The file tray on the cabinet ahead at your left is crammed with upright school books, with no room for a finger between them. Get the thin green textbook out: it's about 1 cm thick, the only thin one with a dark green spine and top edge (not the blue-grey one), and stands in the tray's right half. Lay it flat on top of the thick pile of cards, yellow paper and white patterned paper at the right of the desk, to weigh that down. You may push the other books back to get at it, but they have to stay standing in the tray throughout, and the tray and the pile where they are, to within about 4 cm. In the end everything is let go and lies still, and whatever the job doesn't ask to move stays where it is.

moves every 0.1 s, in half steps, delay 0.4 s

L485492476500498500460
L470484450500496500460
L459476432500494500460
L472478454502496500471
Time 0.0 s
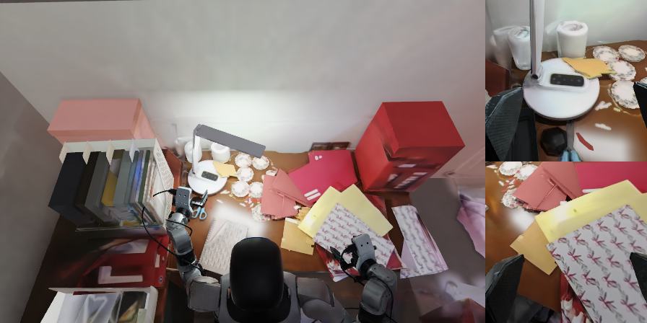C557 R573729318468557576593503536083e572723249 L450734370524530592597499475082e451743293

L472478454500496500483
L467480445500496498493
L455476431500492500500
L468482453
L461484456502492498500
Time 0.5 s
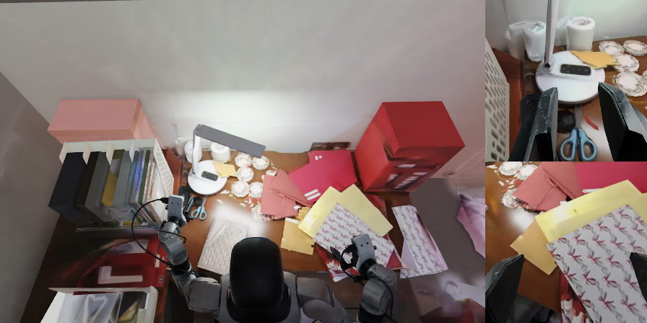C557 R573729318468557576593503536083e572723249 L444732361520530593598500479026e447743288

L452490453500490498500
L435488441500486500500
L455490460502490500500
L450494467504488501500
L438498467504486501500
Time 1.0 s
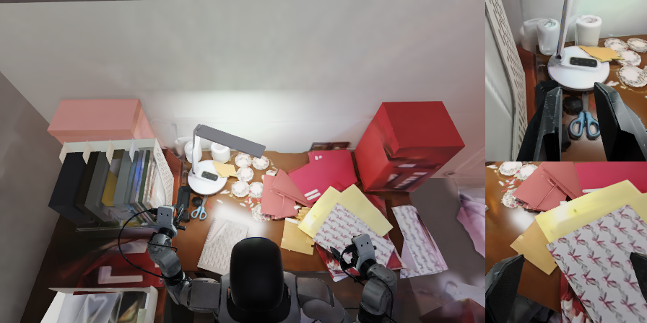C557 R573729318468557576593503536083e572723249 L436729350516531594599500483022e443742282

L426504464502482500500
L443502472502486498500
L452504481504490501500
L455508486504492501500
L455510488502492502500
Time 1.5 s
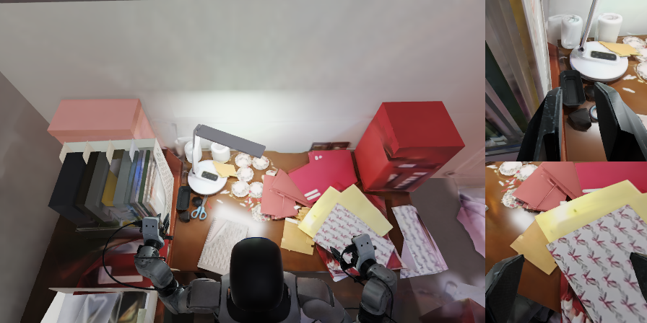C557 R573729318468557576593503536083e572723249 L424728341507530595600500492022e441741276

L461506489502492502500
L469506490502494502500
L473504490502494502500
L477506491
L477504493500496500500
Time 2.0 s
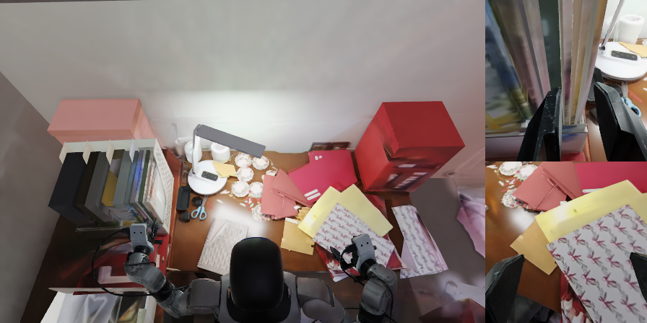C557 R573729318468557576593503536083e572723249 L415729338500527596600501499022e442742273

L477504493500496500500
L477504493500494502500
L485500492
L489498492
L493500495
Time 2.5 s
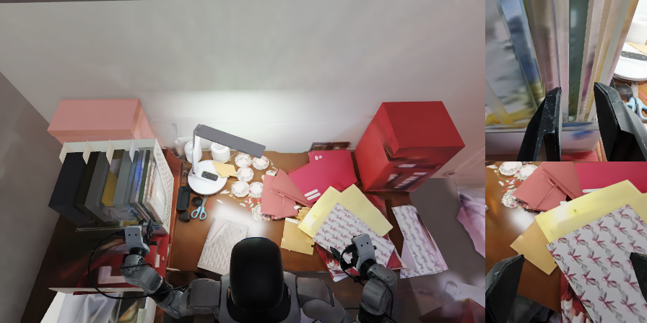C557 R573729318468557576593503536083e572723249 L410730337498526597600501502022e442742273

L495500495
L495500495
L495500495
L495500495
L496500497
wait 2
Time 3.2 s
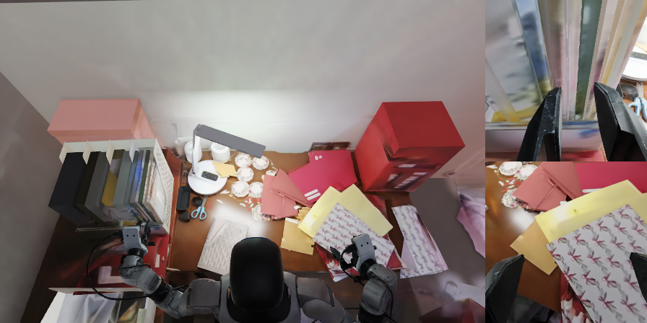C557 R573729318468557576593503536083e572723249 L409730337496525597600502504022e441741273

hold
L505500505506502501500
L509500509512502500500
L511502512516502500500
L510500513516502500500
L510498515516502500500
L510496517516502500500
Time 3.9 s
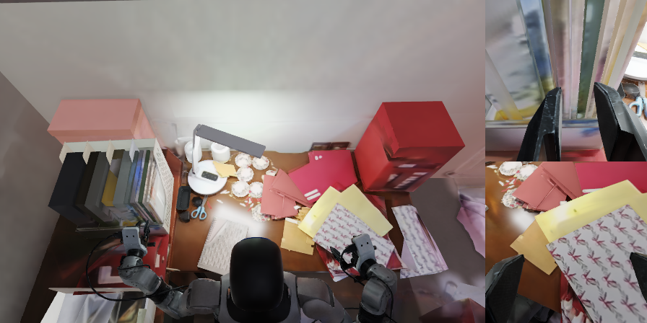C557 R573729318468557576593503536083e572723249 L408730337496524597600502504022e442742273

L508496513512502500500
L507496509508502501500
L505496505
L505498505
L505498505
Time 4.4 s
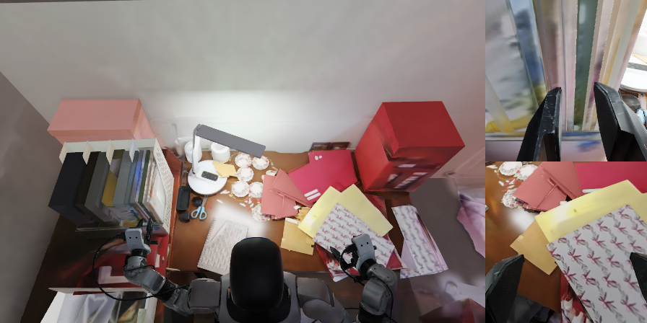C557 R573729318468557576593503536083e572723249 L410731339495514599600502504022e447745275

L507498505
L506498503
L504498503
L504498501
hold
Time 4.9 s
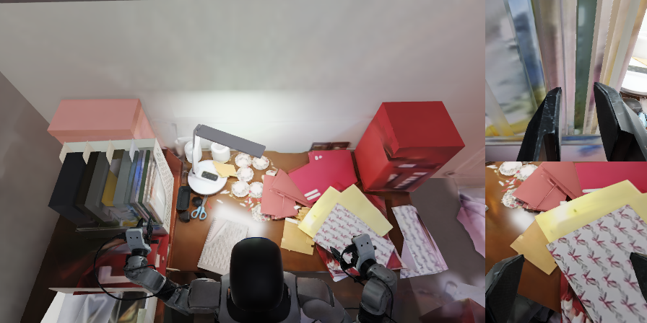C557 R573729318468557576593503536083e572723249 L410731340495512599600502504022e447745275

L506498501
L506500503
L505502507
L500502512
L498502514
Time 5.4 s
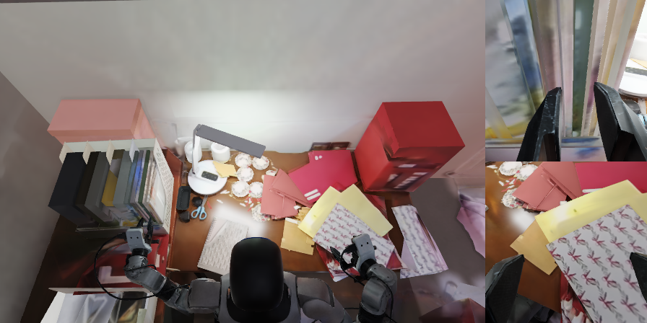C557 R573729318468557576593503536083e572723249 L410730340496511599600502504022e448745275

L496504516
L496504514
L496504516
L496504516
L496502516
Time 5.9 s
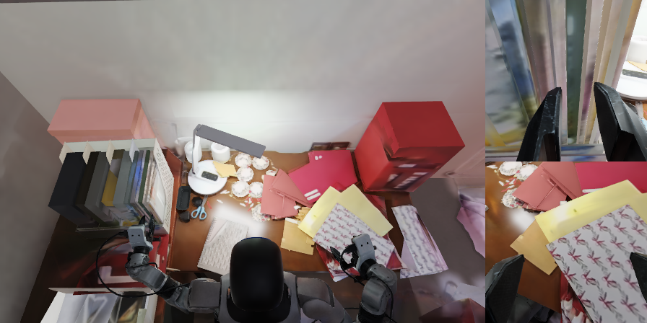C557 R573729318468557576593503536083e572723249 L411730342497511599600502503022e448745276

L496502516
L496502518
L498502518
L498502518
L498502518
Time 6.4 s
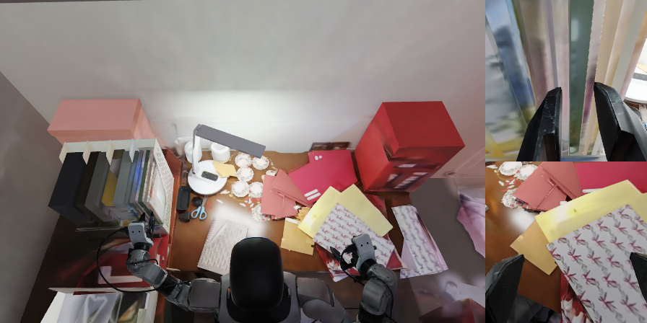C557 R573729318468557576593503536083e572723249 L411730345496511599600502504022e447745278

L496502516
L496504516
L496502518
L500500500500500500500
L500500500
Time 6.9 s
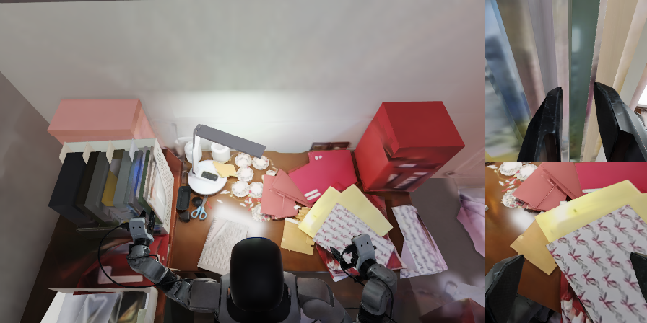C557 R573729318468557576593503536083e572723249 L411730348496511599600502503021e447744280

hold
hold
hold
L500500500500500500480
L500500500498498500480
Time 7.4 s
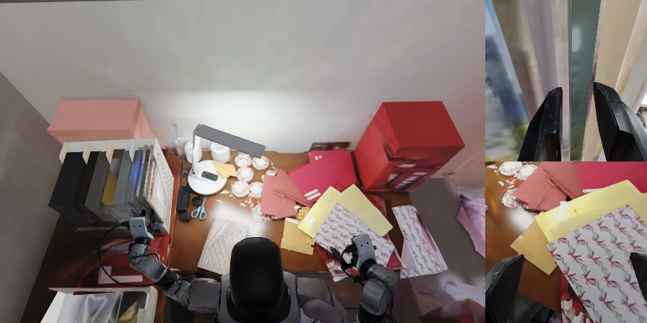C557 R573729318468557576593503536083e572723249 L411730349497511599600502503021e447744281

L500500500498498500489
L500500500498500500490
L501500494500500502490
L502500488
L502500486
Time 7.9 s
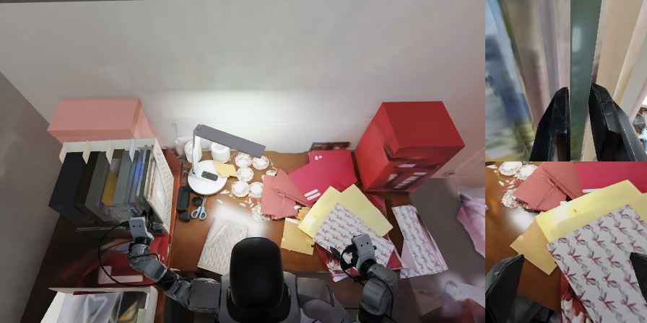C557 R573729318468557576593503536083e572723249 L410730349496512599600502504012e447744281

L500500482
L498500482
L498500486
L497500490
L497500494
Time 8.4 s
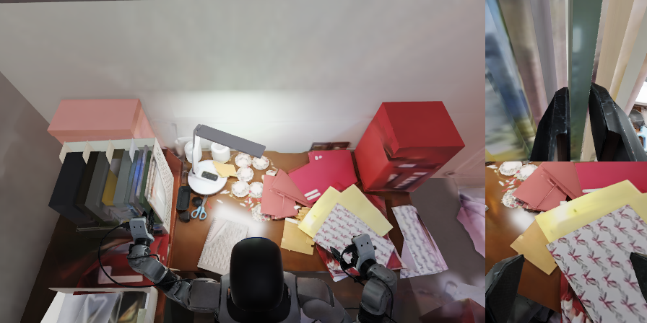C557 R573729318468557576593503536083e572723249 L411730348497512599600503503012e447744280

L497500496
L497500496
L497500496
L497500496
hold
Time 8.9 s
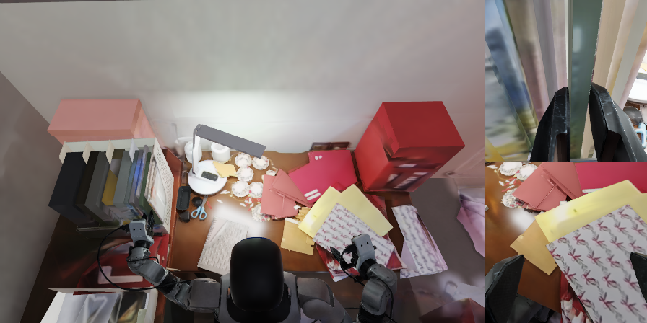C557 R573729318468557576593503536083e572723249 L411730346497512599600503503012e447745279

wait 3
L500500500500500500514
L500500500500500500509
L500500500500500500506
hold
hold
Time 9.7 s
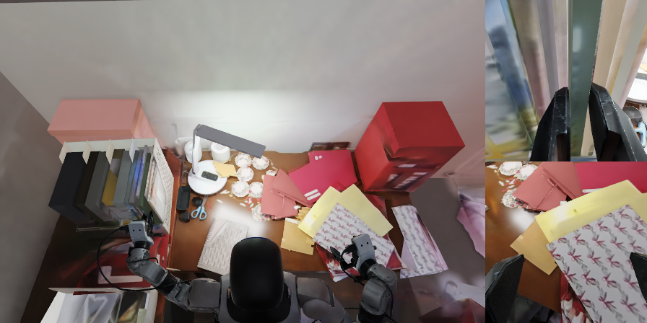C557 R573729318468557576593503536083e572723249 L411730346496512599600502503012e447745279

hold
L503502496
L501502490502500498500
L502500484504500499500
L500498482506500501500
L500496484506500501500
L499496490
L501496494
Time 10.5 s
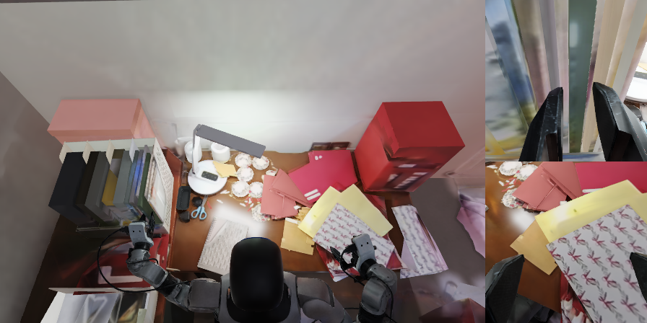C557 R573729318468557576593503536083e572723249 L411731345496511599600502504020e448745278

hold
hold
hold
hold
L500502502500500500519
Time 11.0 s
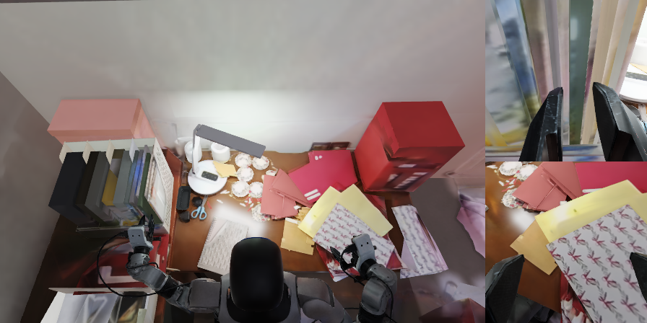C557 R573729318468557576593503536083e572723249 L411730342496508600600502504020e449746277

L497500504502500498519
L496500512504500499511
L497500520
L500500518
L502502518502500500500
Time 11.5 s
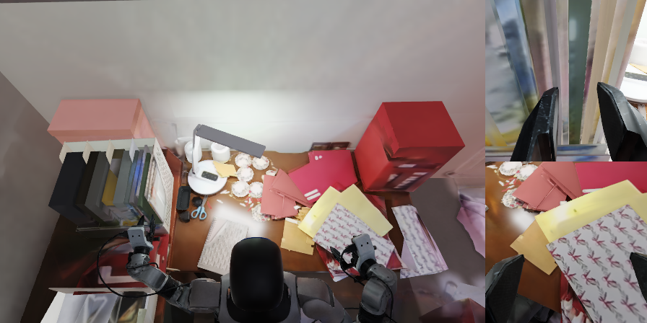C557 R573729318468557576593503536083e572723249 L411730342496508600600502504032e449746277

L502502518504502501500
L501500522
L502502518
L503502521
L503502521
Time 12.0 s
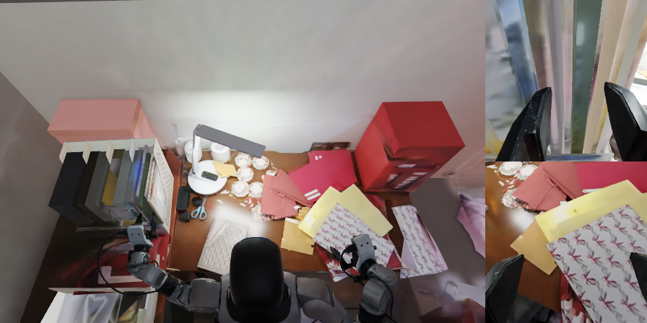C557 R573729318468557576593503536083e572723249 L410730344495505600600501505038e449746278

L504502519
L504500513
L505500509
L505500507
L505500507
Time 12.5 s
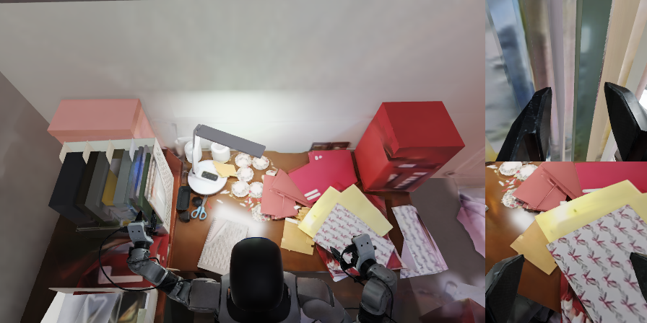C557 R573729318468557576593503536083e572723249 L410730347495504600600501505038e449745280

L505500507
L503500506
L503500504
L504500503
L504500503
L504500503
R508492497502502500500 L504500501502500500463
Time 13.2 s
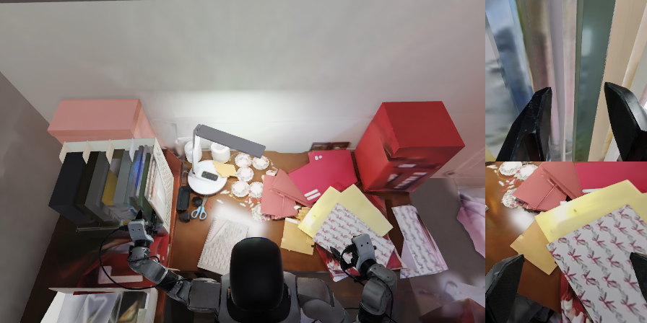C557 R573729318468557576593503536083e572723249 L409730348495504600600501505038e449745281

R517484494502504500500 L504498499502500500463
R525476493504506501500 L501498496502500500476
R519480494 L495496493500498502490
R519480492504506501500 L497496494500498502490
R519478491502506500500 L497496496500498502490
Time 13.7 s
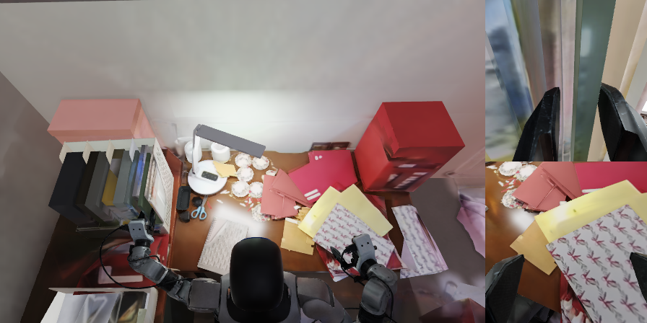C557 R574729318469556576593503536083e573723249 L410730349496504600600501504018e449745281

R523474491504506501500 L497496496
R519480492 L497496496
R519480492504504501500 L497496496
R521478493502504498500 L497496496
R525474493504506499500 L496496497
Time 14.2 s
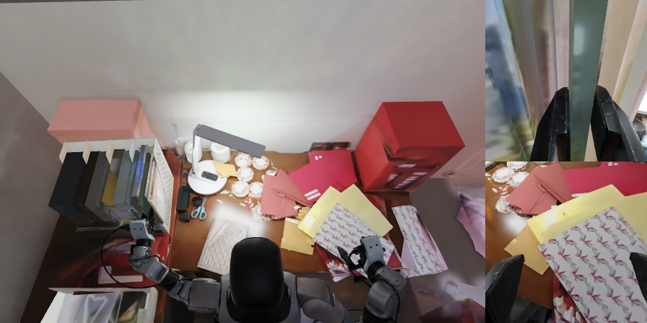C557 R578725316472555579595502532083e574721249 L411731349496505600600501504012e449745281

R519478492502506500500 L496498497
R525474491504508501500e504476488 L497486496502500500490
R532466488504508501500e506470487 L497474494504500501490
R530466490506506501500 L497462494
R525470493508506499500 L501452496506500503490
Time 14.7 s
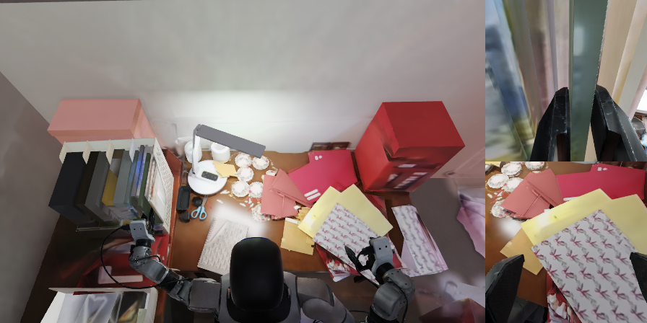C557 R583720315475553581596502528083e575718249 L411731349496505600600501504012e449745281

R519478494506504501500 L502444498509502505490
R517478494504504501500 L502438498511502508490
R517480494 L500442500511500508490
R515482494502504498500 L500442502509500507490
R517482494e500480488 L502442502509500505490
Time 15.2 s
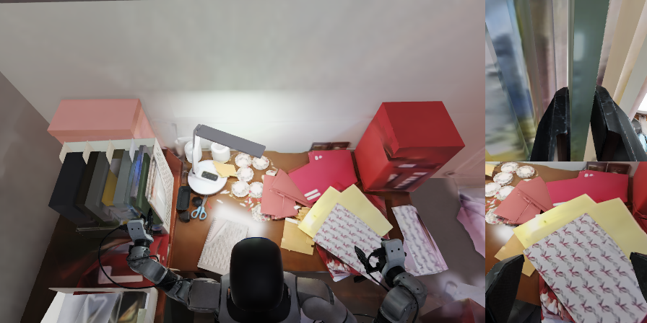C557 R589715313479551584597502523083e576714247 L410729348496507600600498505012e447744281

R517482494502506498500e500478488 L502440502509502505490
R515480494 L503440504509502505490
R515478496506504501500 L501442504507500505490
R513482496 L503450504507500505490
R511482495 L503452504507500505490
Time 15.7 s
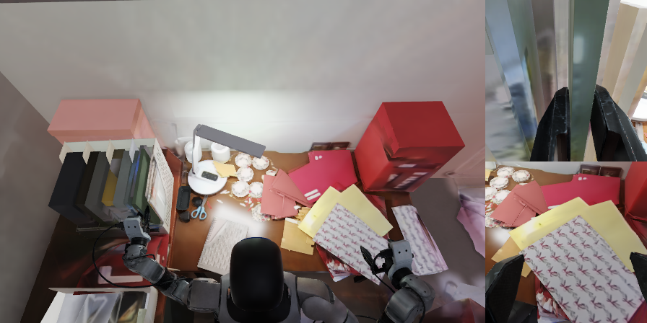C557 R592712312481550584598502521083e577712247 L410721347496506600600499504012e444742282

R513482496502502498500 L503452504507502505490
R515480494504504499500 L503444506507502505490
R517480494504506499500 L503442506507502505490
R517480492502506498500e499480492 L503446504505502505490
R513486496e499480490 L501458504505500505490
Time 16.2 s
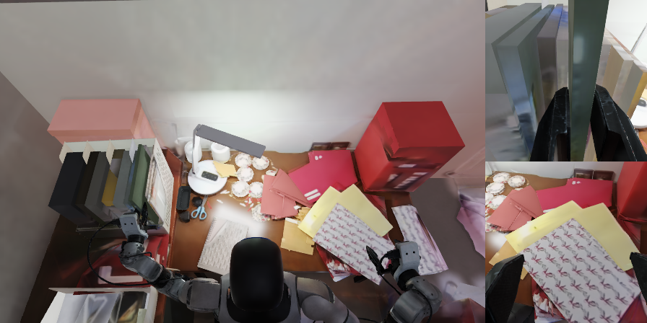C557 R595709311483548586598502518083e577709246 L410714347496506600600499504012e440739284

R515480496504502499500 L501468504497500504490
R517474496506502499500 L501474504490500503490
R521472493506504499500 L502474502485500504490
R519476492504506501500 L500478502486500502490
R519478492504506499500 L500484502488500500490
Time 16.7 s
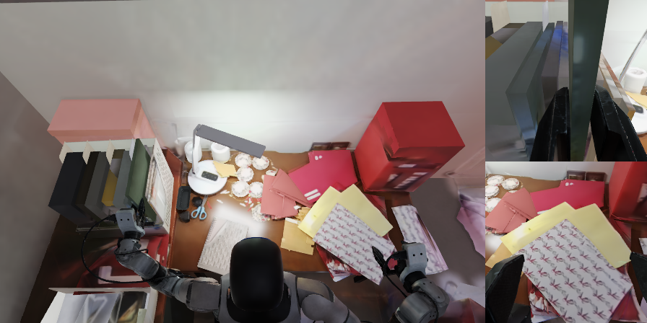C557 R598707309486548587599501515083e577706245 L410707347496507600600499504012e435734286

R517480492 L498486502488500500490
R517482492502504498500 L496486501490500501490
R517482494e497478494 L494484501492500503490
R515484494502504498500e497478492 L494486501494498501490
R510482497 L494484501494498501490
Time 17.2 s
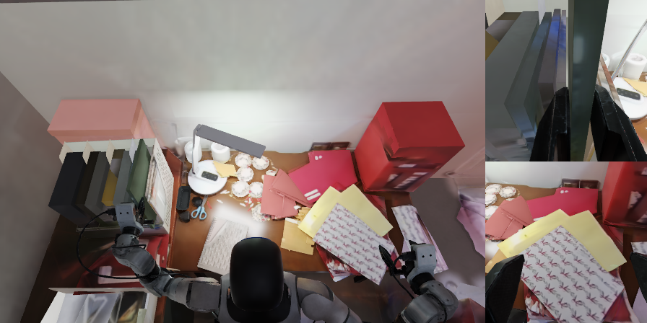C557 R601702309488545589599502512083e578703245 L411706347496521598600500504012e429727286

R506482499506502499500 L494484501
R508484499 L494482501498498502490
R506486497 L494482501498498502490
R509486495502502500500 L494482501498498502490
R509486495 L492484501498498502490
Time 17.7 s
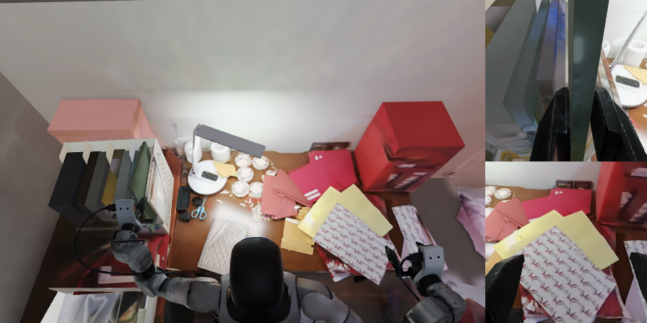C557 R605700307491545589600501510083e578700244 L411707347497532595600500503012e427722285

R508486497502504498500 L492482501498498502490
R508486497 L492482501498498502490
R509488495e495484493 L492482499498498500490
R511488495502502498500e495482493 L492484499498496500490
R508486497 L492484499496496499490
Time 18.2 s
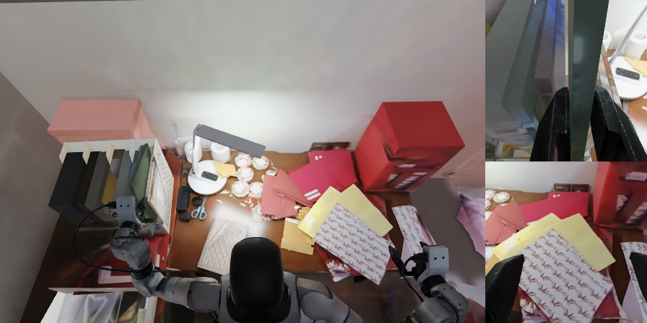C557 R606698307492544590600501509083e578699245 L412707347497539592600501503012e425718285

R506486499506502501500 L492484499496496497490
R504490499 L492480499
R500492498 L494478499506496497490
R500492498 L492478499508496499490
R500494500 L490476499508496499490
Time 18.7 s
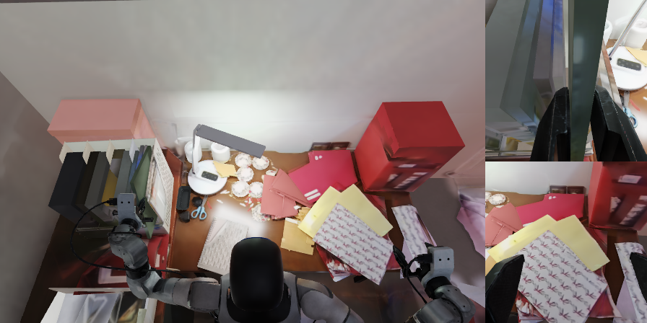C557 R608696306494543590600500507083e578697244 L412708347497546589600503502012e423714284

R500494500 L490476499508496499490
R500494500 L490480499508496499490
R498494500 L494484499506496501490
L496492501
L498496502
